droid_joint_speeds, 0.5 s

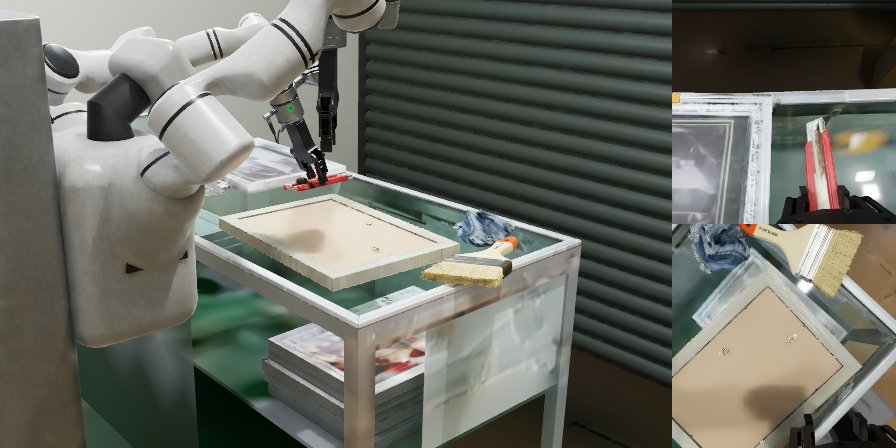R joints 109 60 -126 -60 -66 -120 288, 296 -103 207, 0 0 -100, -71 -70 0, 43. L joints -69 -75 109 54 116 83 -204, 551 255 30, 41 0 -91, 0 -100 0, 34. Camera -479 -1073 494, 60 73 -32, 77 -63 0

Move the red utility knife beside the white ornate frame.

[0.00, 0.00, 0.00, 0.00, 0.00, 0.00, 0.00, 0.33, 0.03, -0.04, 0.02, -0.01, 0.03, -0.06, 0.00, 0.74]
